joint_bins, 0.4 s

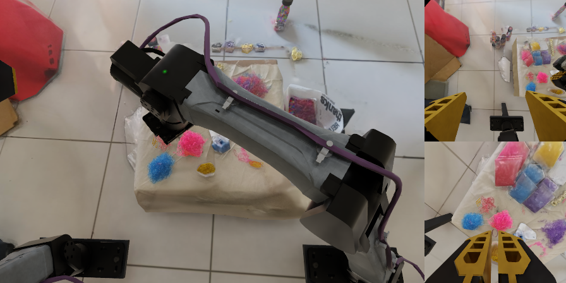R joints 55 132 125 -71 2 14, 287 96 114, 15 16 -98, 66 -75 -3, 6. L joints 13 76 98 -82 5 12, 274 356 313, 50 2 -87, 0 -100 -2, 93. Camera 89 1 610, 31 2 -95, 2 -100 -1

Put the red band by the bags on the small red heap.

135 149 134 145 130 140 0 128 128 128 128 128 128 255
